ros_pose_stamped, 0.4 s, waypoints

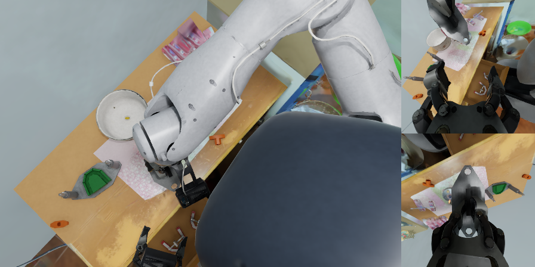R 314 13 311, 1 16 -99, 42 90 15, 11. L 215 147 278, 40 -80 -44, -92 -34 -20, 89. Camera 198 25 1087, 12 -16 -98, -80 -59 0
right_pose: {position: {x: 0.3145, y: 0.0132, z: 0.3114}, orientation: {x: -0.214, y: -0.973, z: -0.081, w: 0.014}}
right_gripper: {position: 0.0107}
left_pose: {position: {x: 0.2152, y: 0.1475, z: 0.2783}, orientation: {x: 0.665, y: -0.526, z: 0.479, w: 0.226}}
left_gripper: {position: 0.0889}

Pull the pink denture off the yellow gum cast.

right_pose: {position: {x: 0.3136, y: 0.0134, z: 0.3118}, orientation: {x: -0.215, y: -0.973, z: -0.083, w: 0.016}}
right_gripper: {position: 0.0000}
left_pose: {position: {x: 0.2620, y: 0.1475, z: 0.3226}, orientation: {x: 0.582, y: -0.613, z: 0.474, w: 0.246}}
left_gripper: {position: 0.0898}
